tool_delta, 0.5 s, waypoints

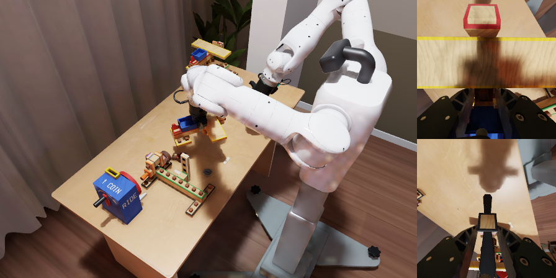R 175 881 1058, -43 90 -4, 43 16 -89, 30. L -46 884 954, -2 99 16, 37 15 -91, 31. Camera 1036, 0 71 70, 100 0 0

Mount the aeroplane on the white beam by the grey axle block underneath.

R403537507503466505470 L498495496502499500469
